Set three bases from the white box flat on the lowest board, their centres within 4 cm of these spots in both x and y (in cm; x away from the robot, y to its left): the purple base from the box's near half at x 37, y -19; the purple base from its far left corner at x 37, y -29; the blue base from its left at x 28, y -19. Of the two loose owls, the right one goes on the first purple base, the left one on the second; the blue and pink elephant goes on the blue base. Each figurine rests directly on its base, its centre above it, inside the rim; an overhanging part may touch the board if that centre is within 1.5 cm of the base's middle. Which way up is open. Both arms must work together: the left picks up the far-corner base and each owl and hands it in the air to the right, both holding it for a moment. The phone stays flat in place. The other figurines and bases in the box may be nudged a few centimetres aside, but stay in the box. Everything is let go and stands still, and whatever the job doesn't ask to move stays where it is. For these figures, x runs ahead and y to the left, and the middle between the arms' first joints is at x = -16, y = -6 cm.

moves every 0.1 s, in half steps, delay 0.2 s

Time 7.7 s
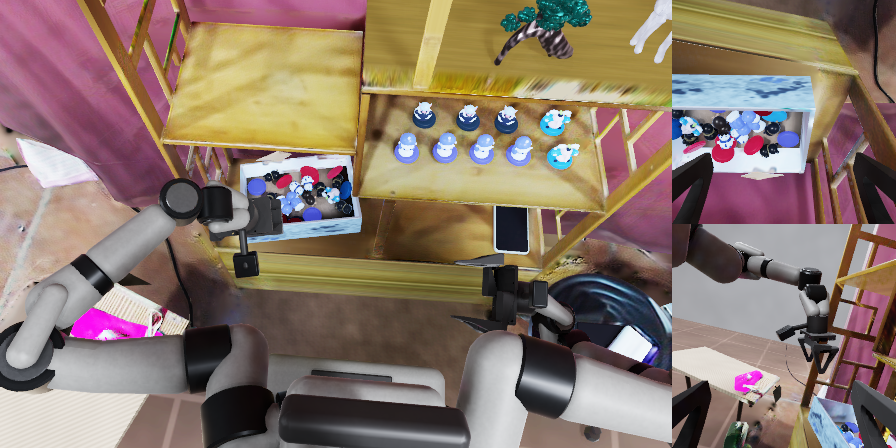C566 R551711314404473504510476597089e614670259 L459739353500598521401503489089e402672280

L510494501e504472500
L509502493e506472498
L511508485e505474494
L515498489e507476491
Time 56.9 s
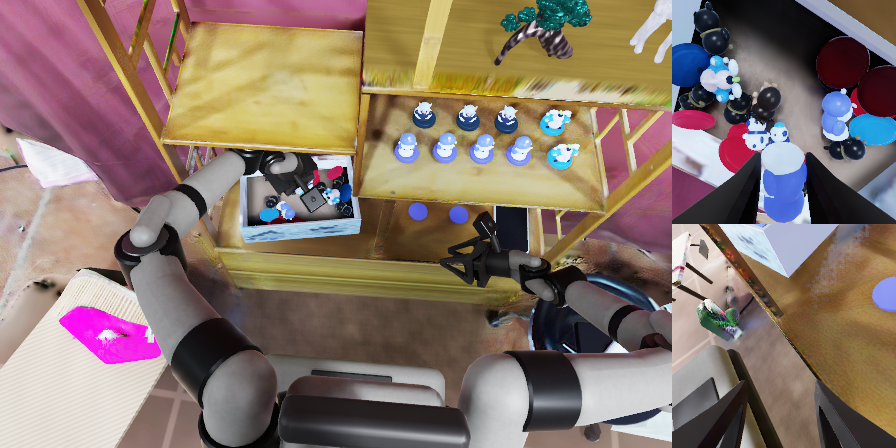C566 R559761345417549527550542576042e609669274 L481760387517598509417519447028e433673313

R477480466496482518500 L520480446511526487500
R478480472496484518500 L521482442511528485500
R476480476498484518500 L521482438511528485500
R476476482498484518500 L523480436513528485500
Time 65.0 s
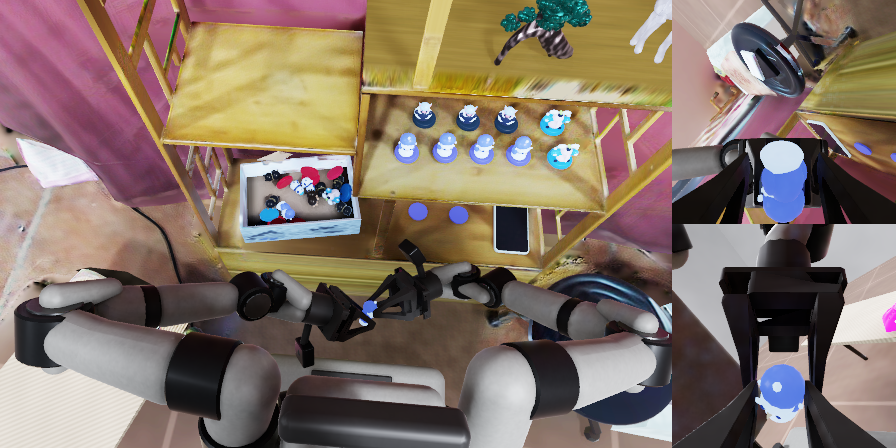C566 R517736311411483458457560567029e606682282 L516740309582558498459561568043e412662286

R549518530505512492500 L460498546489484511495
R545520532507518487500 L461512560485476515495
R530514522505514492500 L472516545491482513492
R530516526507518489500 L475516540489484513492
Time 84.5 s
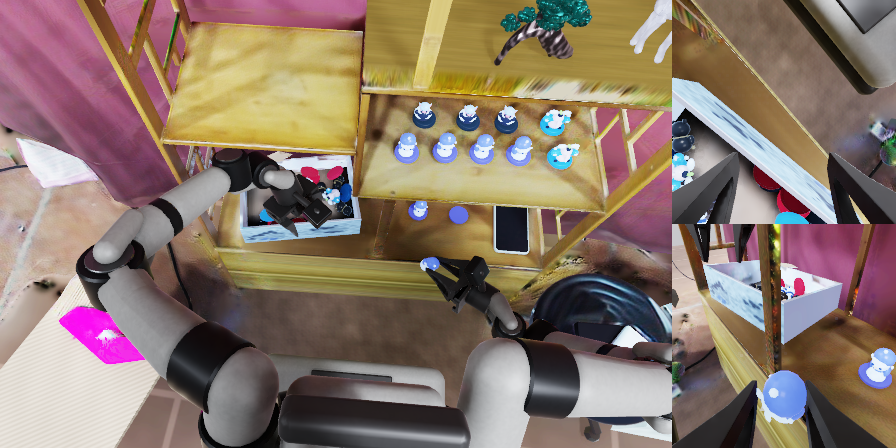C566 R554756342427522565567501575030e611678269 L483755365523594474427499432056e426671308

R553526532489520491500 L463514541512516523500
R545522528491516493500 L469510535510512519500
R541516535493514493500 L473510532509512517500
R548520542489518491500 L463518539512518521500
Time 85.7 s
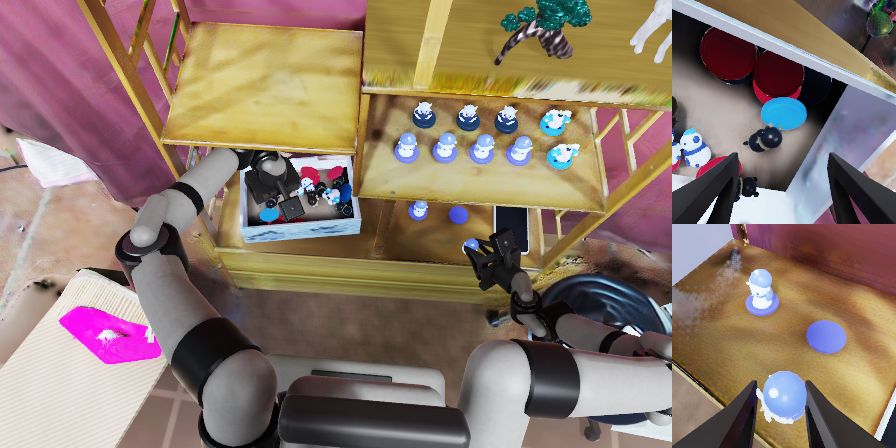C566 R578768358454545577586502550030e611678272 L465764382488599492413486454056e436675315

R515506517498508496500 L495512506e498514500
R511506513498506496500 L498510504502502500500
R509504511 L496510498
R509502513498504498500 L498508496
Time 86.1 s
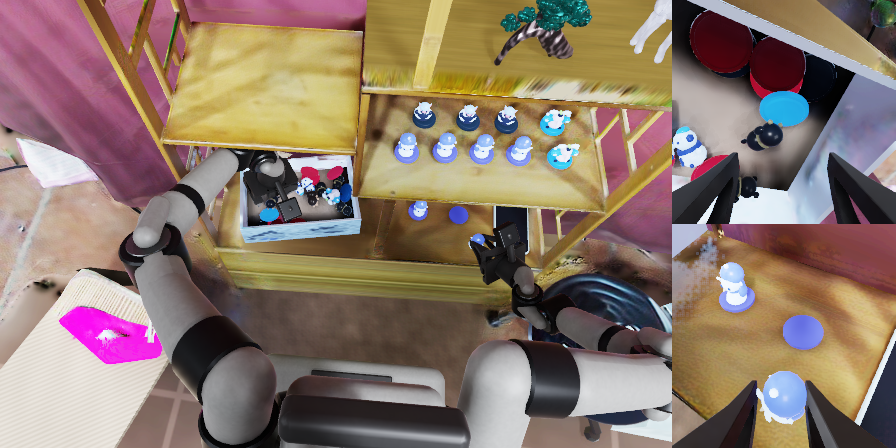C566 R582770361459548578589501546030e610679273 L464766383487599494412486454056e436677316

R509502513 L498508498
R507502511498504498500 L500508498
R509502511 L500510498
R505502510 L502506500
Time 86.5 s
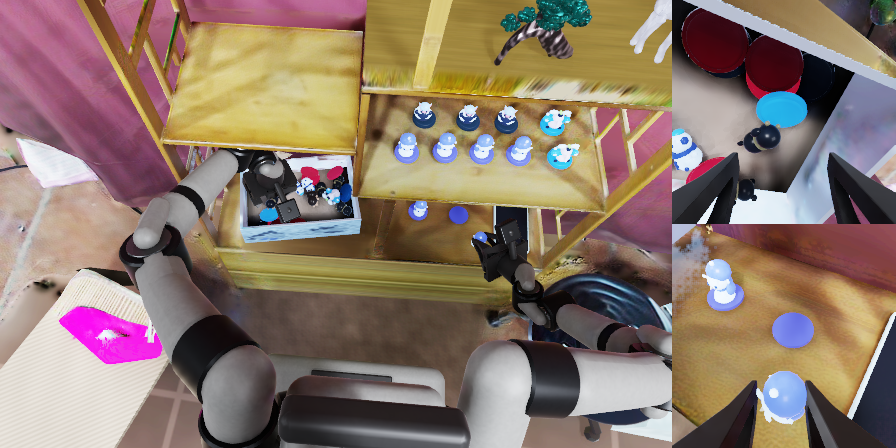C566 R584770363462550578590501544030e610679274 L463767383486599494412485455056e436678316

R502502506 L502504498
hold
hold
hold
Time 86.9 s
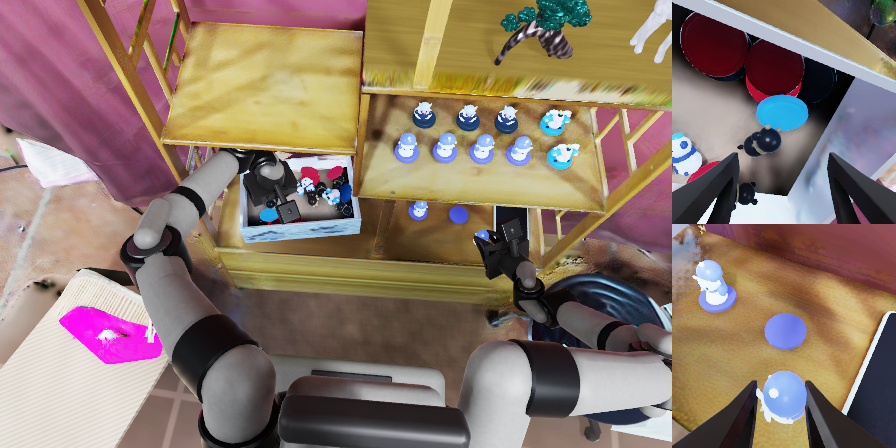C566 R584770364462549578590500543030e610679274 L464768383487599494412486455056e436678316

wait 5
R497500510 L498510500
R494500519 L498520498
R483500536500500498500 L496540494
R478502546 L496550494
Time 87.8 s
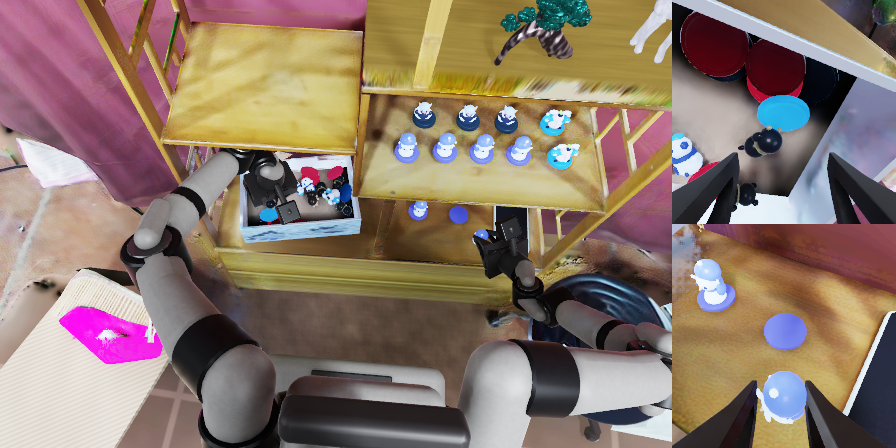C566 R584771366462550578590500543030e609680276 L463770383487599494412486455056e436679316

R473498558498500500500 L496548494498500500500
R473498560 L498536496
R472502553 L500526500
R472506547 L502522500
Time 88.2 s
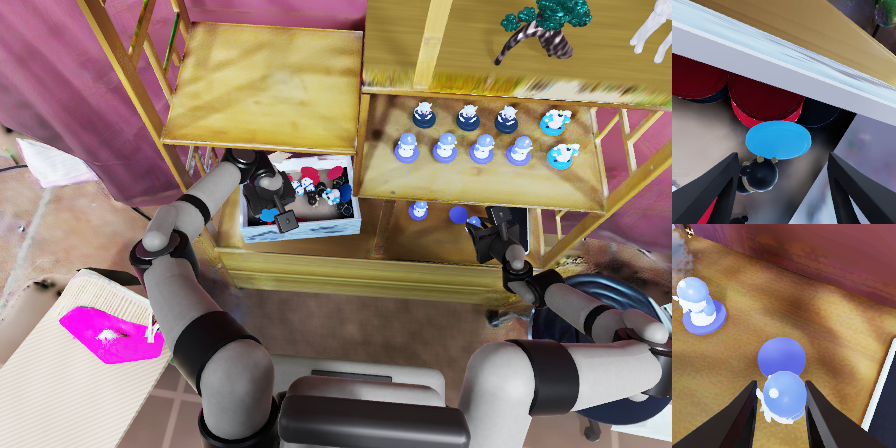C566 R580772376464552577591499542030e607684281 L462779381486599494412485455056e438684316

R478512530498500500500 L500516498
R485512517 L500510498
R493512507 L500504502500500500495
R500508504 L500500502500500500495
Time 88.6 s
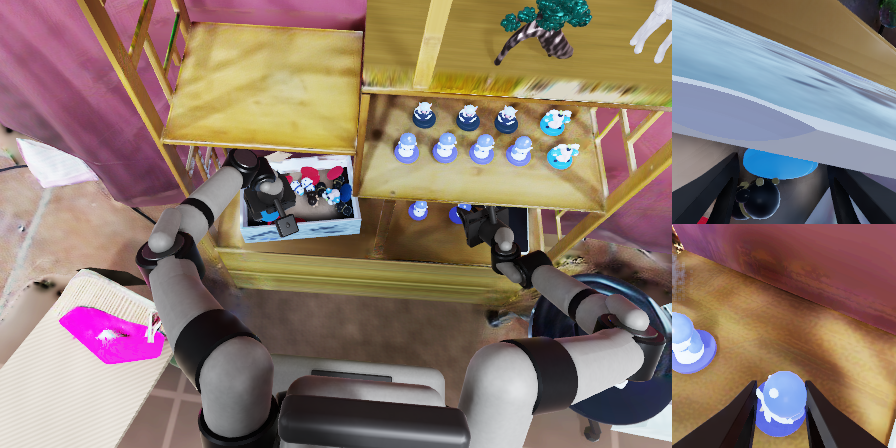C566 R576773383464552577590500543030e604687285 L462782381486599494412485455056e439686317

R500506498500500500518 L502498502500500500492
R498504498500500500518 L502498502500500500492
R498500500500498500512 L500498502500500500492
L500498502500500500492
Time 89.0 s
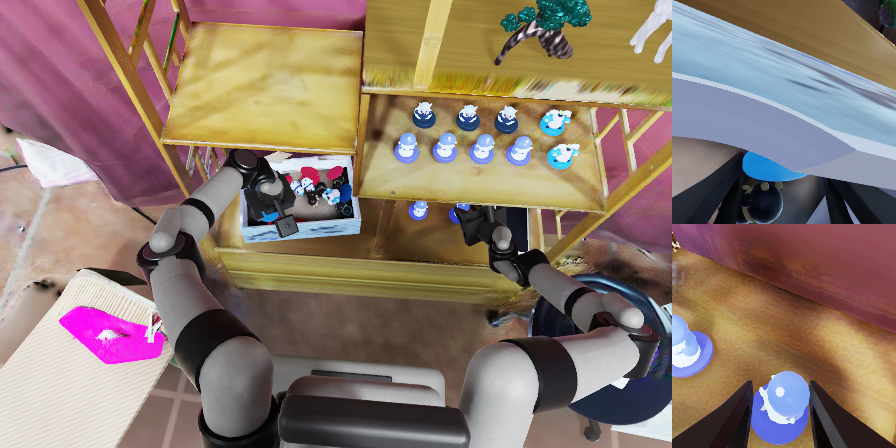C566 R576774384464552578591500542045e603688286 L462782381486599494412485455045e439686317

L500500500500500500492
L500500500500500500495
L500500500500500500495
R502496496 L500490502500500500506
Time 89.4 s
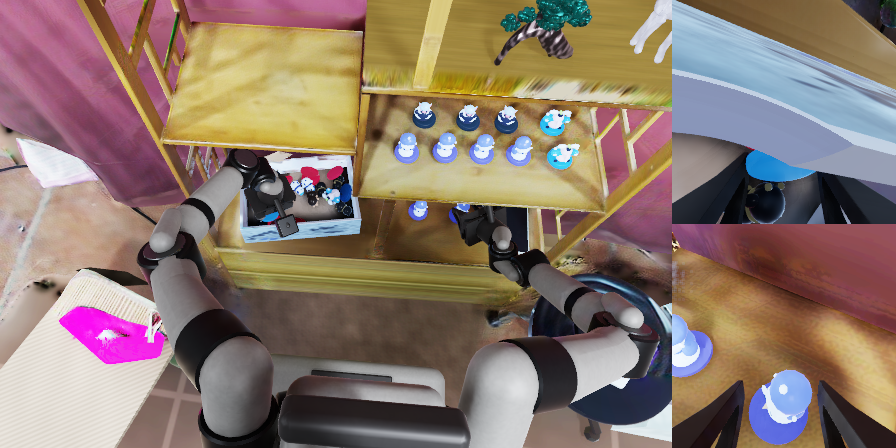C566 R576774384464552577591499542047e603688286 L462782381486599494412485455043e439686317

R503492492 L500480502
R509488483 L500458502500500502500
R514484475 L500436504500500504500
R518480470 L502422506503496508500
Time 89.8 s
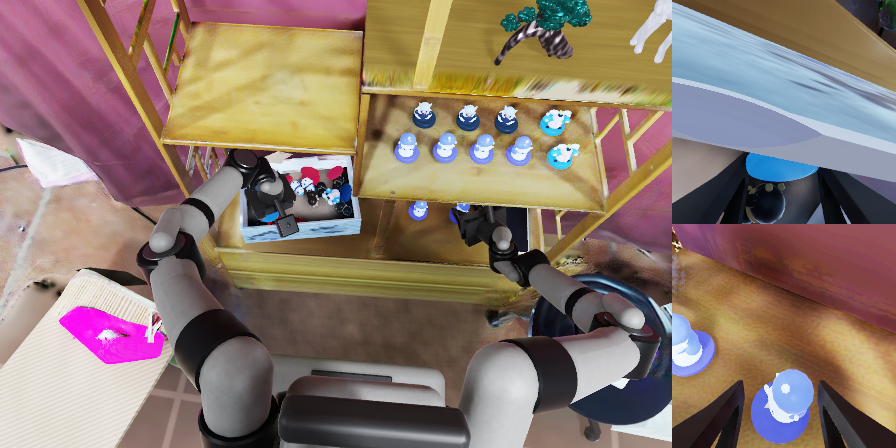C566 R576773383463552577590500543047e604687285 L462780380486599492412484456043e438684316

R518478472 L502420502505496510500
R516484481 L504442498503498508500
R518482476 L507450489502498506500
R521478466 L512450479505498508500
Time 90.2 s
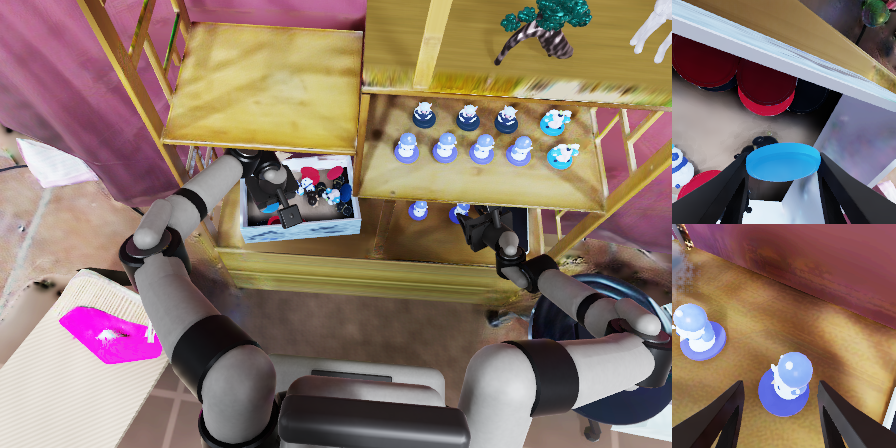C566 R578769378463553577590499544047e607681281 L464765381481598494414480454043e434675314

R529474459 L526466470504504504500
R535474461 L532478469508506499500
R531472459 L533492459506506499500
R529472457 L536494457506508498500
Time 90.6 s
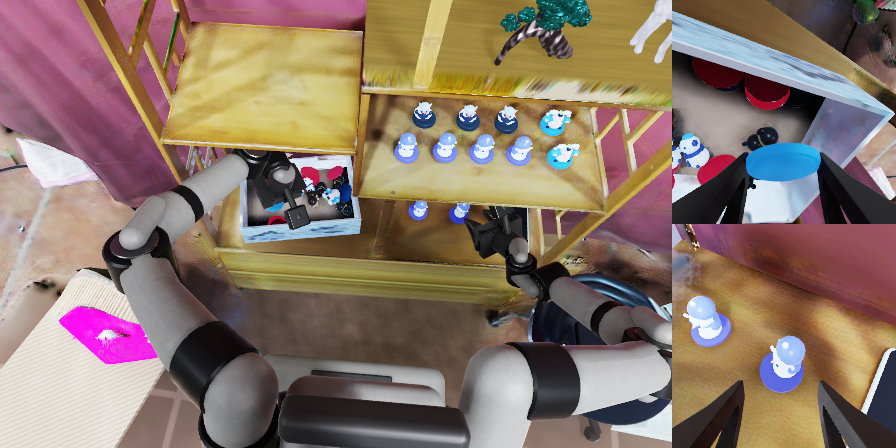C566 R582765372464553577590499543047e609677277 L468759376478598498413480455043e432670312

R529472457 L538494457508508497500
R531472459 L539490459510508497500
R527474460 L540490456510508499500e485494485
R527474460 L542490454508508499500e487496487
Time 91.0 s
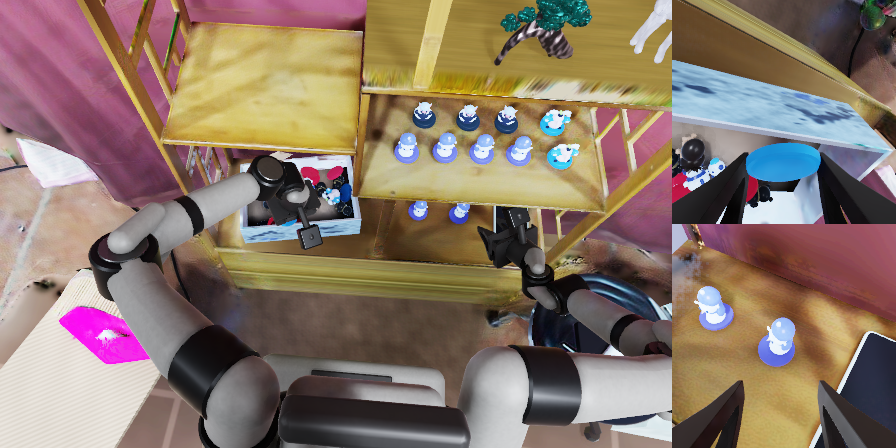C566 R588759364464553577590499543047e611669270 L478759366480598504410483460043e429668309

R519480468 L546494446508510499500
R516486479 L543496444508510499500
R505492488 L529496463504506500500
R499498492 L530490471506506499500
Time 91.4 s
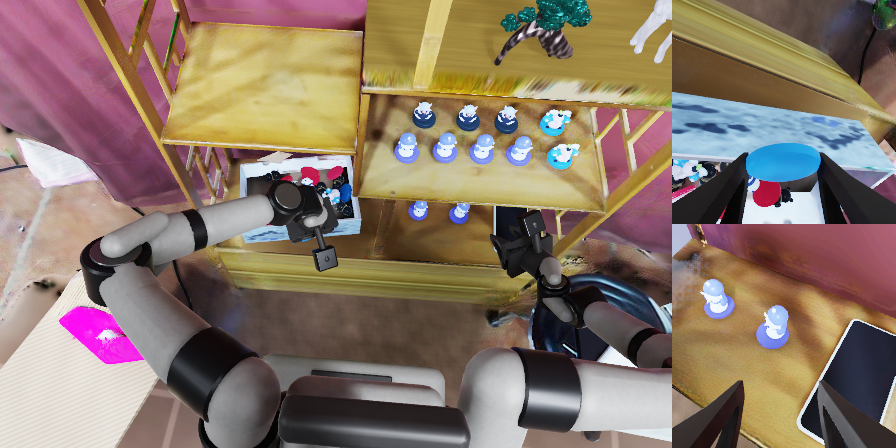C566 R591756359464553577590499543047e612665266 L486758356481598509407485466043e428666308

R499500494 L539490463510508499500
R498500494 L540494454506510498500
R498500494 L545496460506508498500
R498500494 L551496464508508497500
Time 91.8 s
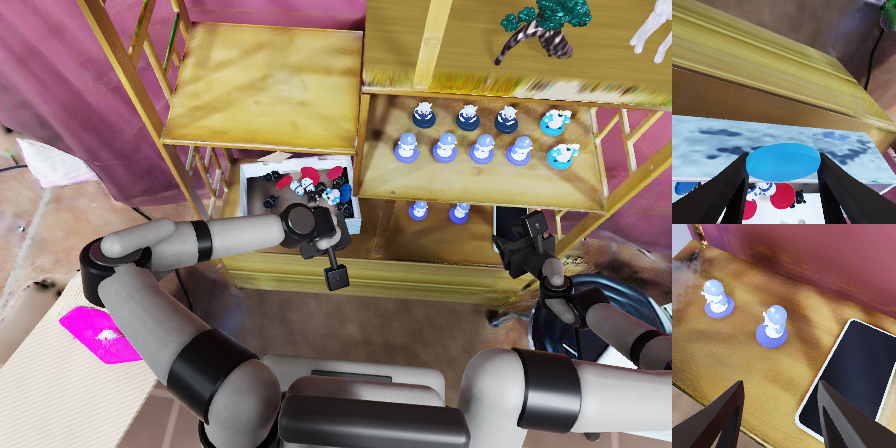C566 R591755359464553577590499543047e612665265 L493757348483597514405488470043e428666307

R502500496 L555496457506510496500
L560502471504510496500
L565508484504508496500
L567510486501508494500
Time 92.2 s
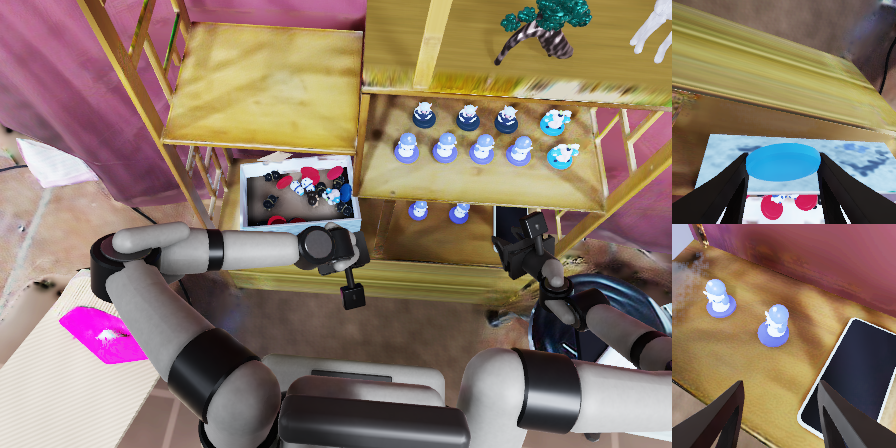C566 R591755358464553577590499543047e612665265 L503756343486597520404491474043e431668310

L563516487499506494500
L564518493501504494500
L562516493501504494500
L565516490501506494500
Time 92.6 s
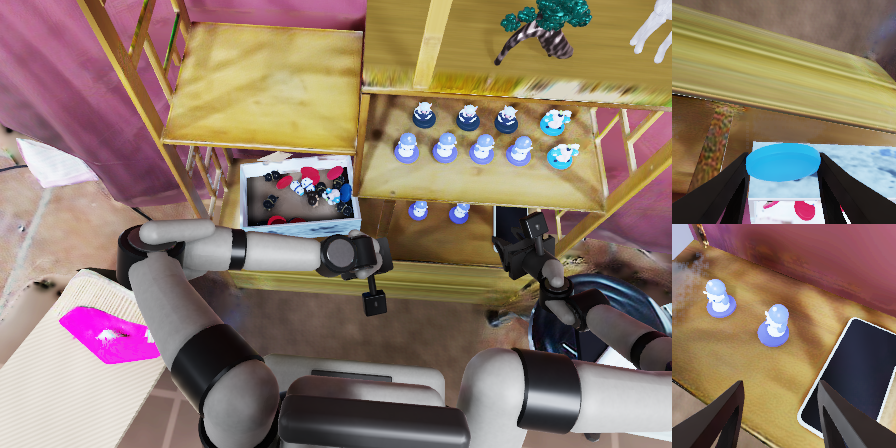C566 R591755358464553577590499543047e612665265 L516759342491597523402496479043e438673315

L568516494501506494500
L564514493499504492500e537540515
L566514496501504494500e539540513
L566520500501504494500
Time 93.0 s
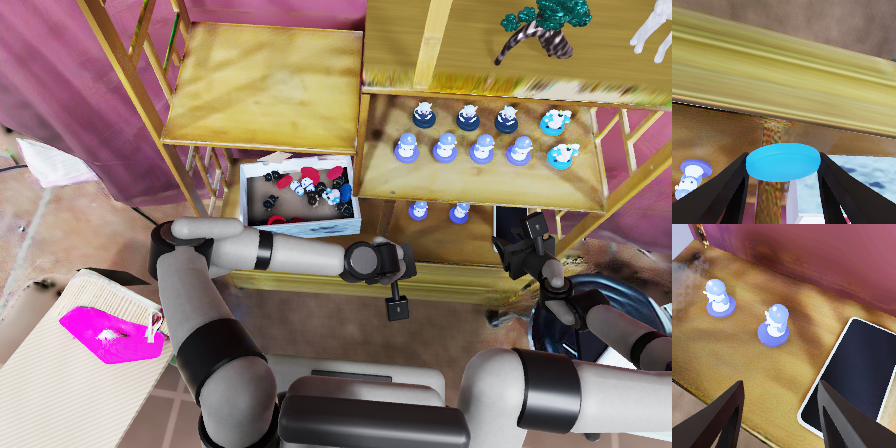C566 R591755358464553577590499543047e612665265 L529761340497597524401501484043e446679318

L554516497502504496500
L543518510504502498500
L539526529508498501500
L535532537510496503500
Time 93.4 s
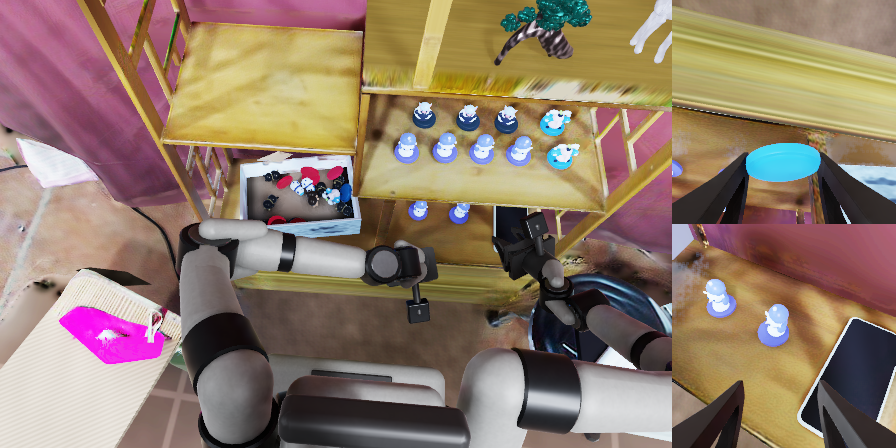C566 R591755358464553577590499543047e612665265 L540765342499597526401503486043e454686321

L535530537510498503500
L531528534508498503500
L524526528506498501500
L522518518506500499500
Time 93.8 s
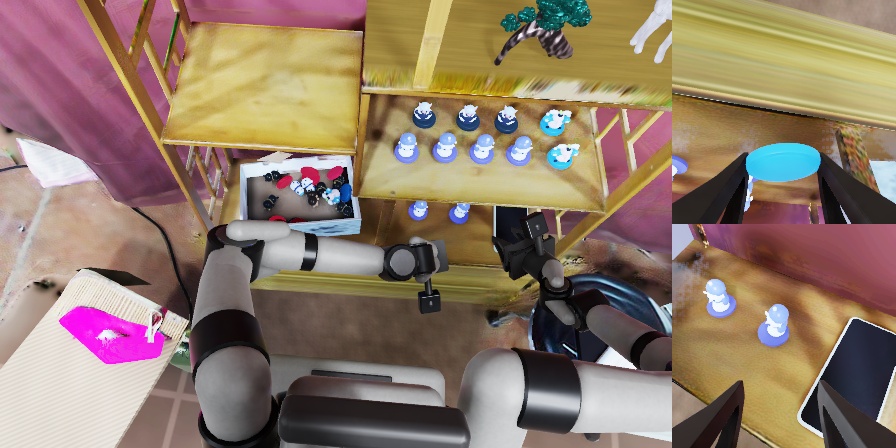C566 R591755358464553577590499543047e612665265 L545771351495594533401500483043e463690322

L517514517504498500500
L513512515504498502500
L511510513
L511508509
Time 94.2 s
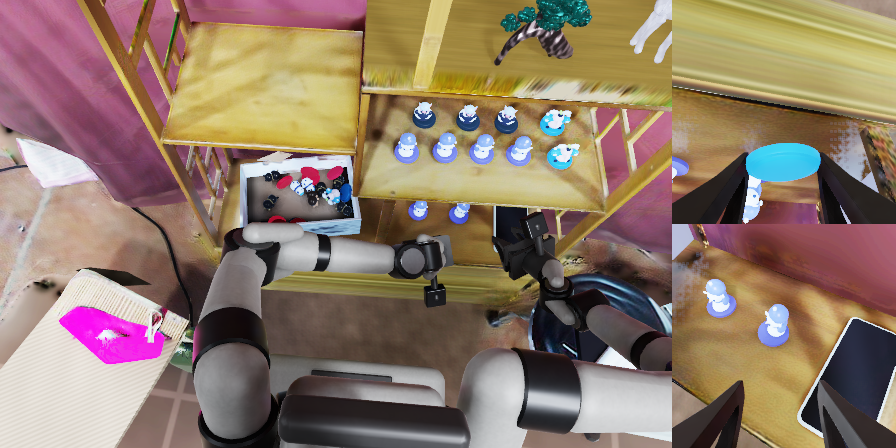C566 R591755358464553577590499543047e612665265 L548774355493593536402500482043e468692322

L511508507502500500500
L506506505
L506506503
L507508507502500500500
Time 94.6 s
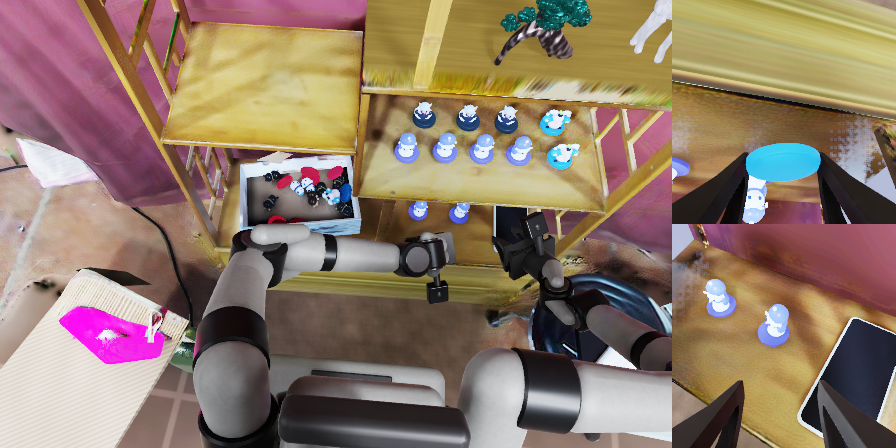C566 R591755358464553577590499543047e612665265 L550776357493592538402500482043e470693321

L507508507
L506504503502500500500
L506502501
hold
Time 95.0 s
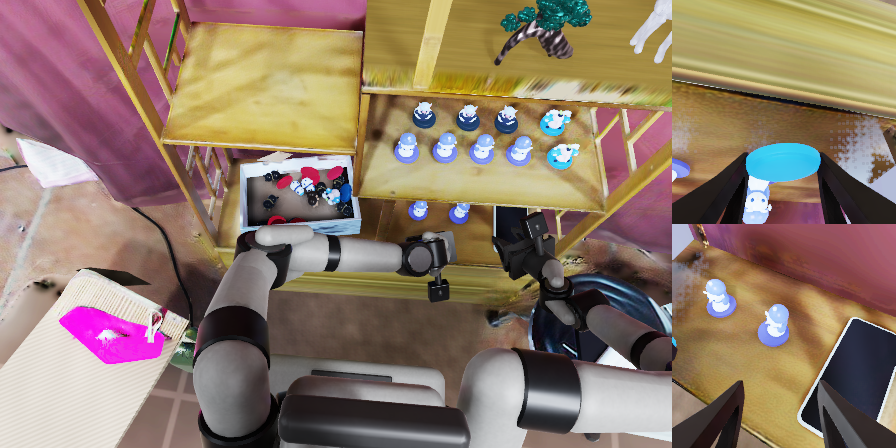C566 R591755358464553577590499543047e612665265 L550777358492592539402499482043e472694321

hold
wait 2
L500506504500500502500
L501510508500500504500
L501516516501500508500
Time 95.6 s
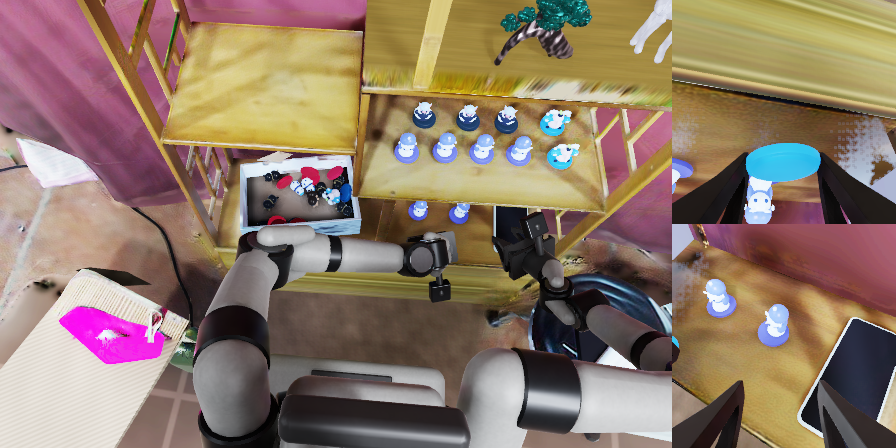C566 R591755358464553577590499543047e612665265 L551778359491592539402499481043e474695321

L504520520499500510500
L505520516499500506500
L505518510
L504514504
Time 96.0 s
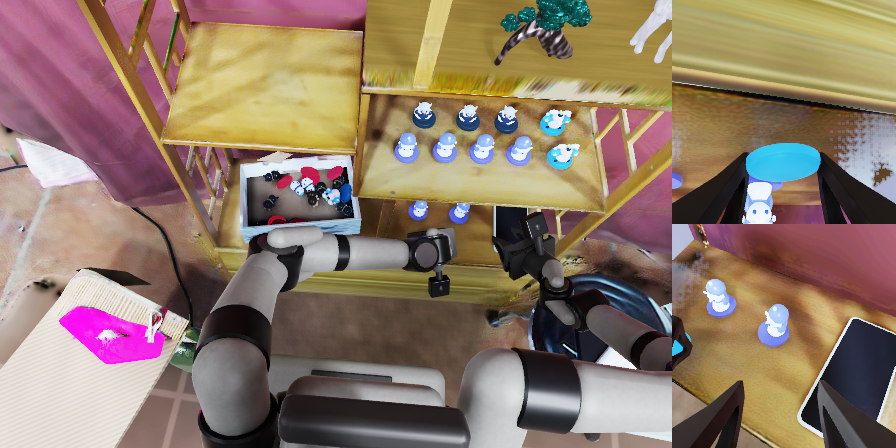C566 R591755358464553577590499543047e612665265 L551781363487591539402494481043e477696321

L504510504
L504504502500502500515
L502500500500502502515
L502498500500500500510
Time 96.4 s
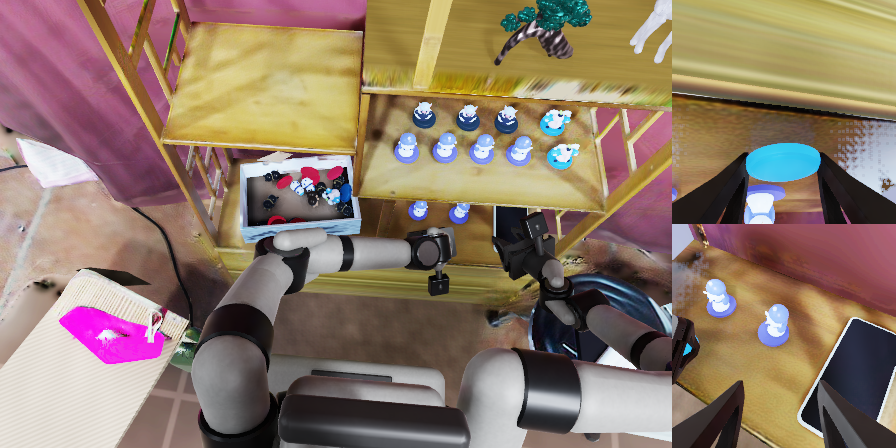C566 R591755358464553577590499543047e612665265 L551783363486591539402493481047e479697320

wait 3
L502492496
L503482492
L500468478498504502500
L493460470498508504500
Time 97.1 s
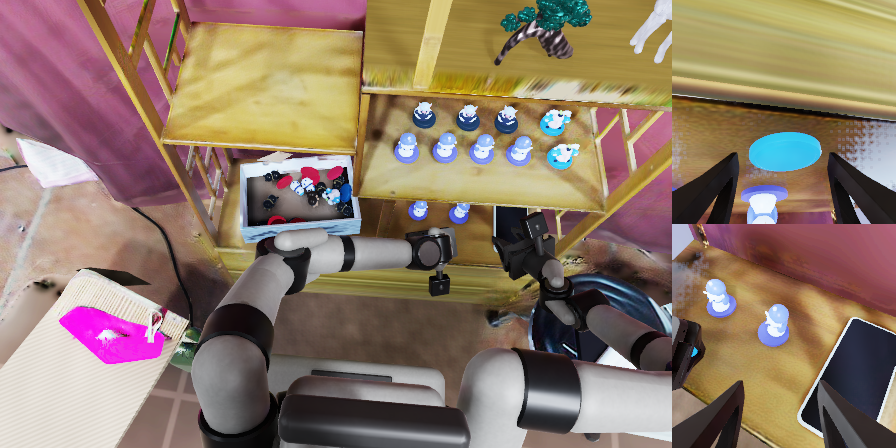C566 R591755358464553577590499543047e612665265 L552782362487591539402493482056e478696320

L481460463497516508495
L470468456495520512495
L462470451495526514495
L461468447493528515500
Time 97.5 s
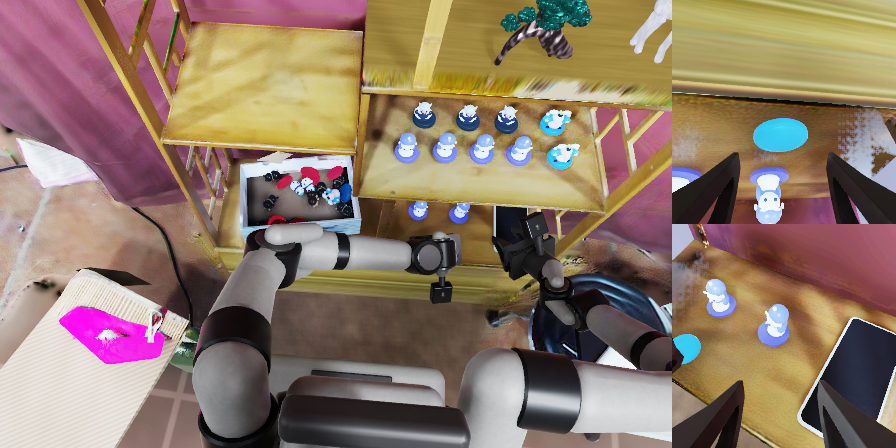C566 R591755358464553577590499543047e612665265 L550775355487592538401489492052e474691322

L458468449493530515500
L452466454495530514500
L436472473497530512500
L425476492499530510500e449434494
